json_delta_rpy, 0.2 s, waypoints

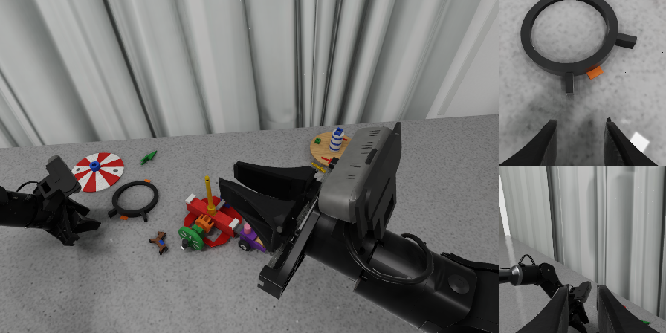R 207 -42 399, 60 80 2, 80 -60 -5, 19. L 427 254 52, 36 -44 -82, -82 -58 -5, 31. Camera 2 -30 654, 66 -7 -75, -10 -99 0

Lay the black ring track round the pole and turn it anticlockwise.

{"right": {"position": {"x": -0.2, "y": -0.1, "z": 0.1}, "rotation": {"roll": -0.1, "pitch": -0.1, "yaw": 0.0}}, "left": {"position": {"x": 17.8, "y": -4.0, "z": -6.2}, "rotation": {"roll": -5.9, "pitch": -0.8, "yaw": 4.0}}}
